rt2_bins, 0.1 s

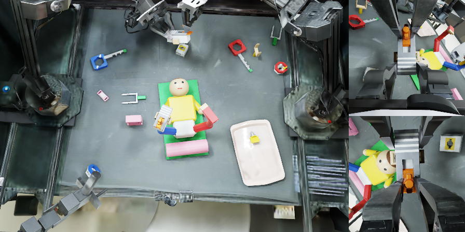R 217 0 183, -43 27 -86, 79 -34 -50, 12. L 214 50 146, -59 -62 -51, -79 34 50, 31. Camera -292 25 909, 28 0 -96, 5 -100 1

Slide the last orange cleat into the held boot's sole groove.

0 128 128 128 128 128 128 255 128 128 128 128 128 128 255
